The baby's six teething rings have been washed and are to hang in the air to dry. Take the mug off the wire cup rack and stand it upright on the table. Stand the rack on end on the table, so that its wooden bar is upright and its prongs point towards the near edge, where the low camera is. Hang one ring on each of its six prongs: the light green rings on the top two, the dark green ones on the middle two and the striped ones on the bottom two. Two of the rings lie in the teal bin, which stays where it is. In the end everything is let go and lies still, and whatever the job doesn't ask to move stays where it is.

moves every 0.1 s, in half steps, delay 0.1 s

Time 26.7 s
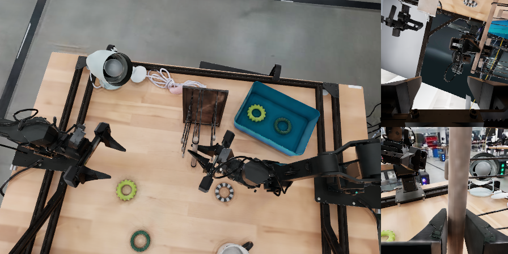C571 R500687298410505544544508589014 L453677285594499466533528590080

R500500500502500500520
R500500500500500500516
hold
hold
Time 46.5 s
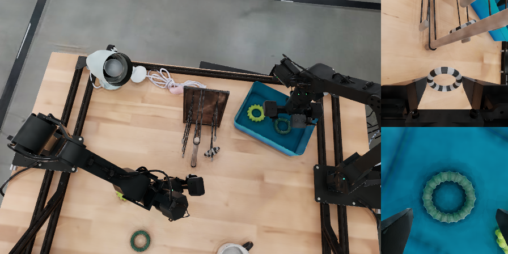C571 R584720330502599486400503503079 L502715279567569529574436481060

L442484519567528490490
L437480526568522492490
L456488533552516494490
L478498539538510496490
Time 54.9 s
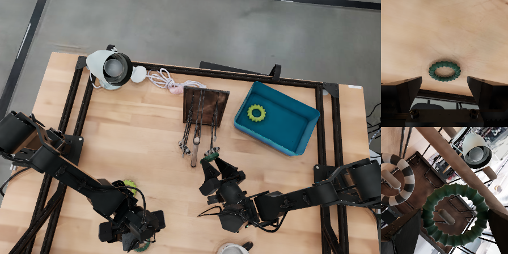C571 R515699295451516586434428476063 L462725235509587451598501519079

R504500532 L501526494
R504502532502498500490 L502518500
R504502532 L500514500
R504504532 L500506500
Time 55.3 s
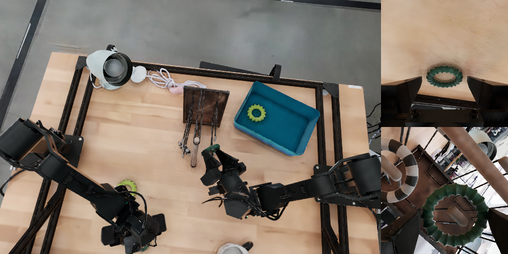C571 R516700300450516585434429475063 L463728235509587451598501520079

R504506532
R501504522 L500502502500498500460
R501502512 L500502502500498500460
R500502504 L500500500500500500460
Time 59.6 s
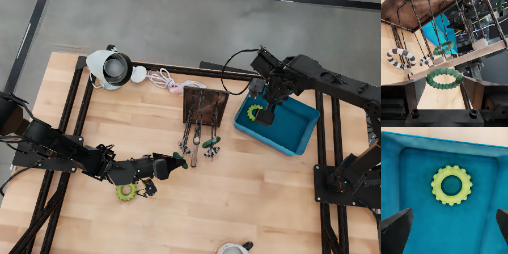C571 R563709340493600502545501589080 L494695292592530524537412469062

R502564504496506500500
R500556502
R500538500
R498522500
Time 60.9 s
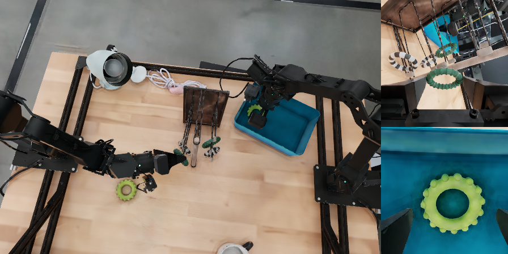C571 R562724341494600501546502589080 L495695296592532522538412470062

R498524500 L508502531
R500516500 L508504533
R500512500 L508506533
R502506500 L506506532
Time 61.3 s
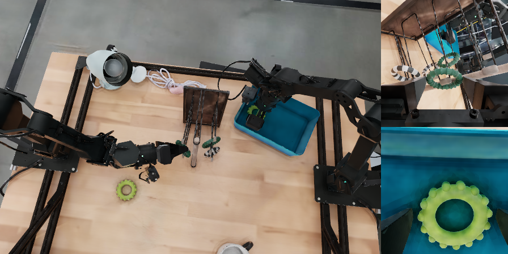C571 R561728341494600501546502589080 L496696304592532522538412471062

L505506530
R500500500500500500460 L504506520
R500500500500500500460 L504504514
R500500500500500500460 L500504504
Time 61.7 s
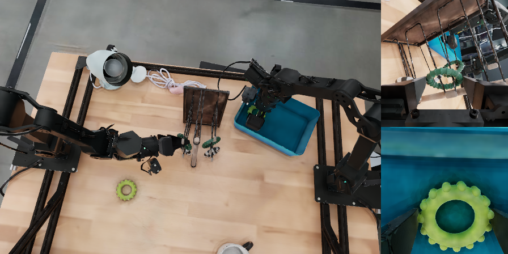C571 R561728341494600501546502589066 L497697307592532522538412471062

R500500500500500500460 L500502502
R500500500500500500460 L500500500502500500514
R500502500500500500460 L500500500502500500512
L500498502500500500510
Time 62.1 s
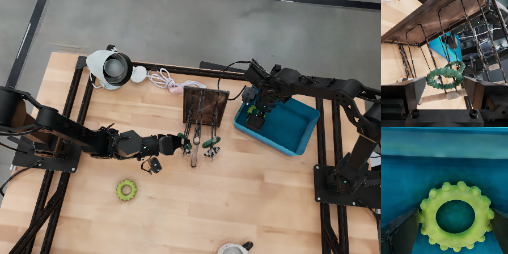C571 R561728341494600501546502589066 L497697307592532522537412470073

L500500500
hold
hold
hold
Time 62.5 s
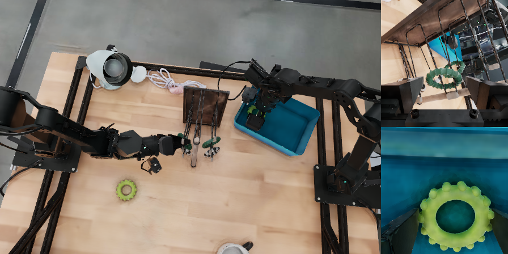C571 R561728341494600501546502589066 L497697307592532522538412470073

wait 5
R502490500 L496500498
R500480502 L490496497
R500452500 L475494495
R500430500 L465490492
R498410498 L450478484
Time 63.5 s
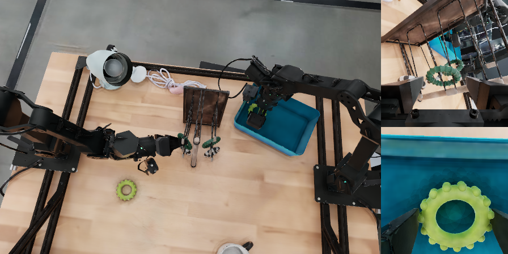C571 R561718341494600501546502589066 L491695306592532521537412470073

R500402496502498500490 L441464477
R492416481511484495490 L443484464487506514506
R488432465519470488490 L448508456475512527506
R482450450528456483490 L444532454460514541500
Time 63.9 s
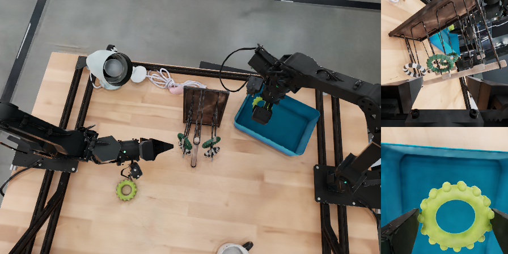C571 R559703336498600509533492594066 L481694298588545513547415478078

R481460440534446480490 L436544455453514548500
R482462436540444479490 L427550458450508554500
R485460437540444481490 L423550461452504556500
R487456439542444483490 L427548462452498556500
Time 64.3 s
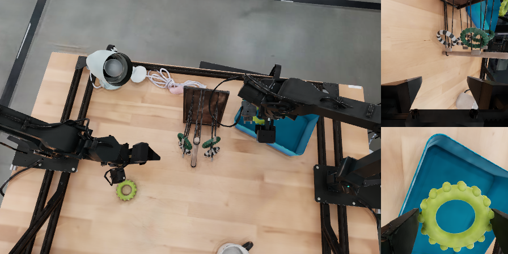C571 R556696325503595531496469595066 L468702292569572492572431500079

R489454439543444485490 L431554462452496556500
R485452441545446487490 L437550461452492556500
R481452444547448488490 L439548463454488558500
R468456449549448490490 L441534465456484555500
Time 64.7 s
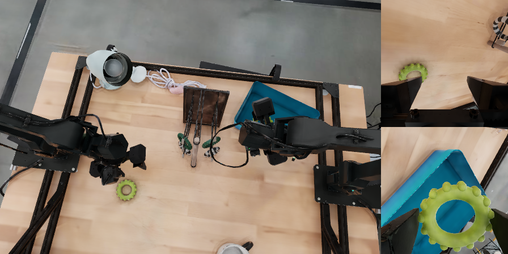C571 R553687313494581558458445572066 L455711284539587469592467523079

R454460451549450490490 L444524466458482555500
R436466455549452490490 L461526476472486539500
R427470458551452490490 L478530486486492522500
R413478462553454490490 L491528495495498507500
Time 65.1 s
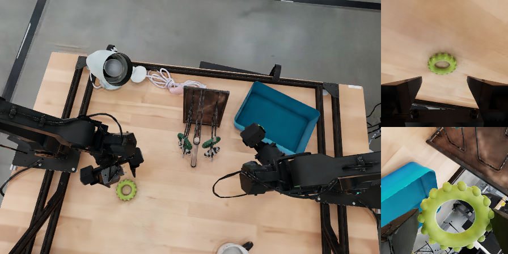C571 R541680304474559577435431530066 L447717279519587454593499537079

R405480461555456489490 L498522498
R413482446561466487490 L500512500
R426482432565474486490 L498504500
R445488444555486489490
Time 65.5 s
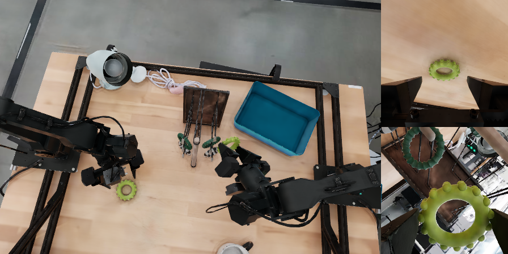C571 R523678293455528585426435483066 L447719279518586453593501537079

R462494466543494491490
R476498501524498495490
R483500528508500499490
R490500531
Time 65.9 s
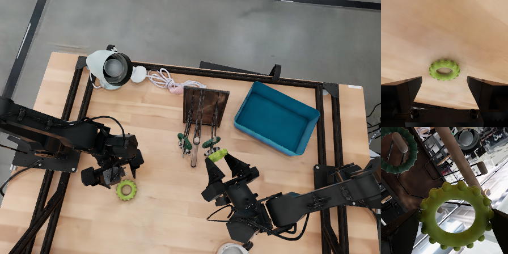C571 R517677293453513588424444468066 L446720279518586453593501537079

R492500519
R497500506
hold
hold
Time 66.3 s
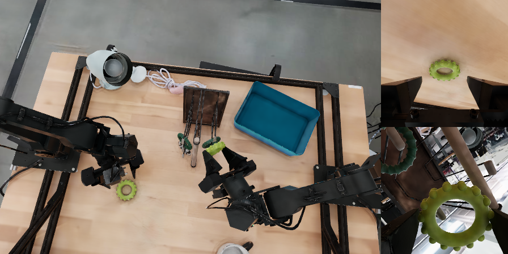C571 R516678295453513587424443468066 L446720279518586453593501537079

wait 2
R501500506 L505508489
R501500512500498500490 L510514479
R503500524 L513522470
R503500530 L515528470
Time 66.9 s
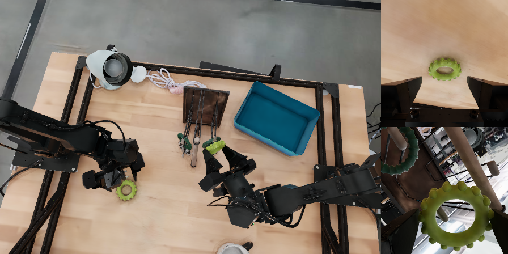C571 R516678298453513587424443467066 L448723275518587453593500537079

R504500532 L510528481
R504502534 L503528494
R504504534 L500520500
R504504532 L500512500
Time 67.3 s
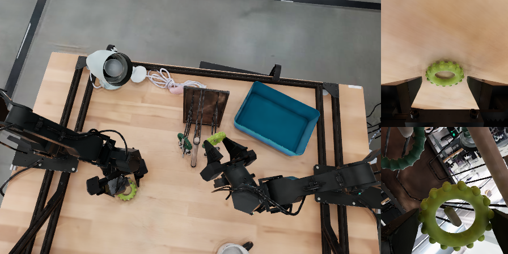C571 R517679304453514587424443468066 L449727273518587453593501537079

R504504532 L500506500
R503504530
R501504522 L500502502500500500460
R502504514 L500502502500500500460
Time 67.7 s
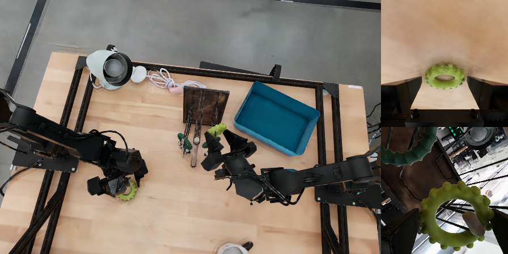C571 R518680309453514587424443468066 L449728273518587453593501537066

R501500506 L500500500500500500460
L500500500500500500460
R500498500500500500515 L500500500500500500460
R500500502500500500515
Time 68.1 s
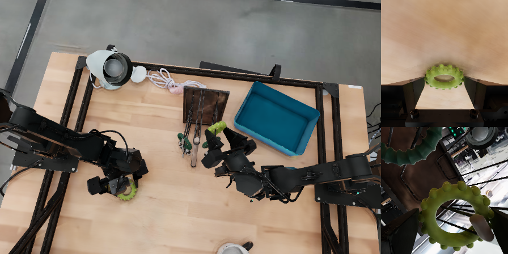C571 R518680310453514587424443468072 L449728273518587453593500537066

R498498500500500500513
hold
hold
hold
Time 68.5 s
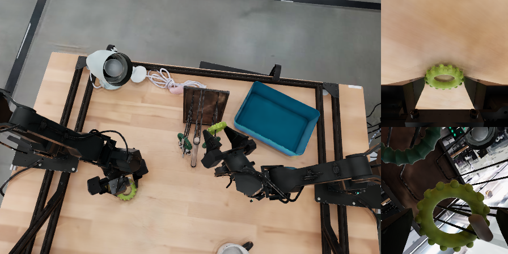C571 R518680310453514587424443468080 L449728273518587453593500537066

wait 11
R504500496 L500490500
R507498491 L500480500
R514498478 L506460501504502496490
R519498470 L510446503507504491490
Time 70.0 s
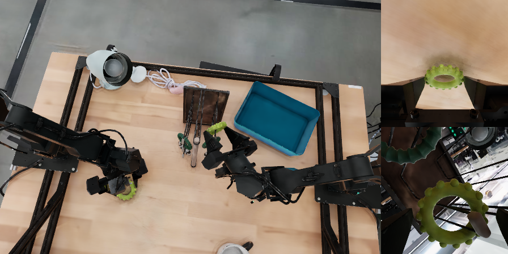C571 R519679308453514587424444467080 L449724274518587454593500537066

R531490454500494500500 L529448509519512474490
R542486443500488500500 L546458515531518456490
R560480429500478500500 L558454517538520447490
R573476421498472500500 L558448517540518445490
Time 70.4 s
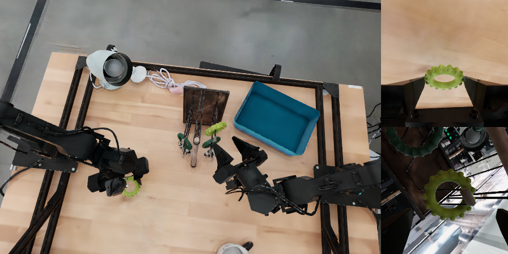C571 R527676297446514583427444461080 L457715276536587467593470523066

R570478429498474500500 L556436518540514447490
R558482443500476500500 L556426518542512447490
R538488463500484500500 L560420517544508446490
R525494477500490500500 L562422517544506446490
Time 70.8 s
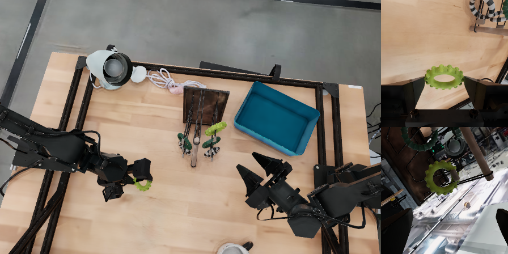C571 R539672284432514572434444449080 L470699280567573489573432496066

R511496491 L569424520546502446490
R504498498 L575426519546500446490
L569422520547492450490
L559422523547486452490
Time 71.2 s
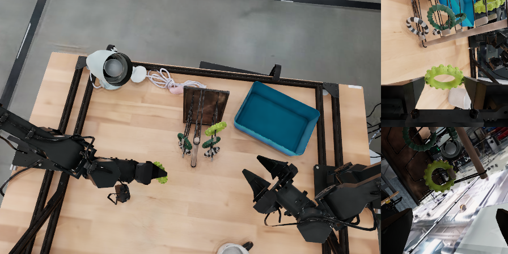C571 R540672283432514572435443449080 L485685283589545509545416470066

L548436533538484463490
L541452541529484474490
L533478540515490488490
L528492535505498495490
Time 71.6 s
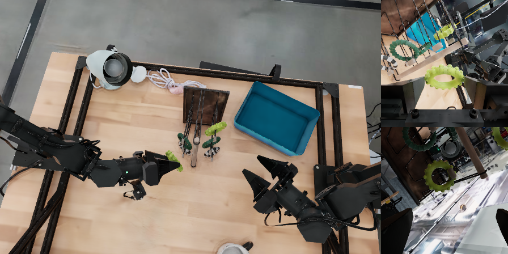C571 R540672283432514572435443449080 L492677290593528522535416458066

L519500526
L514500514
L507500505
hold
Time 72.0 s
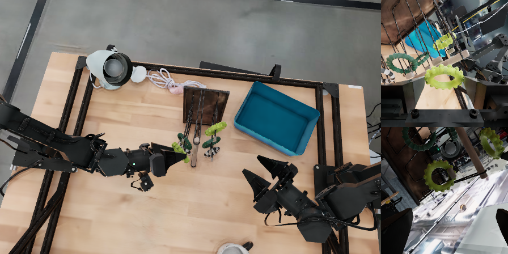C571 R540672283432514572435443449080 L495677293594528522535416458066

hold
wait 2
L501498506
L499498510500498500490
L503500522
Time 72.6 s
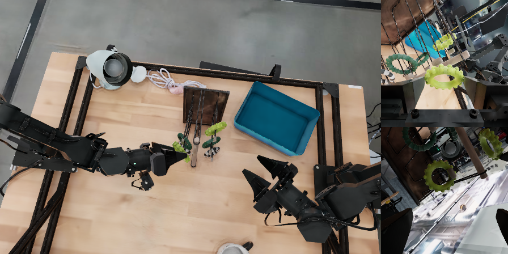C571 R540672283432514572435443449080 L495677294594528522535416459066

L503504530
L506502536
L506502532
L506502532
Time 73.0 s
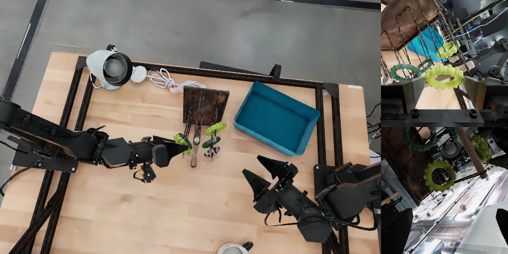C571 R540672283432514572435443449080 L496678301593528523535416459066

L506502534
L508504533
L507508529
L504506520
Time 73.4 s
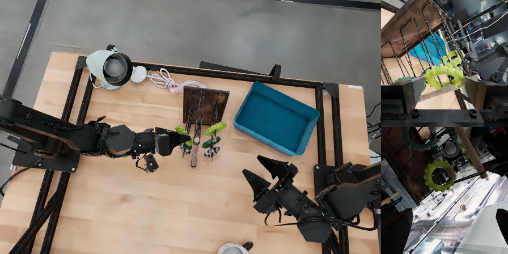C571 R540672283432514572435443449080 L497678307593528523535415460066

L502504514
L501504508
hold
L500500500500500500514
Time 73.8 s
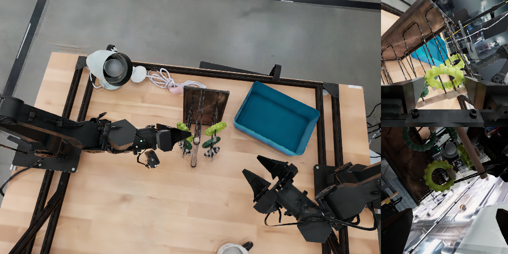C571 R540672283432514572435443449080 L498679308593528522535415460066

L498502500500500500514
L498502500500500500512
L500500500
hold
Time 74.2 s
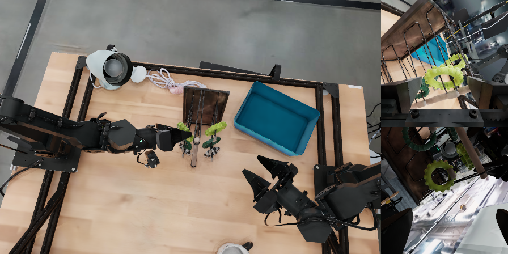C571 R540672283432514572435443449080 L498679308593528522535415460079

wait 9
L494498499
L490498497
L477496497
L465494494
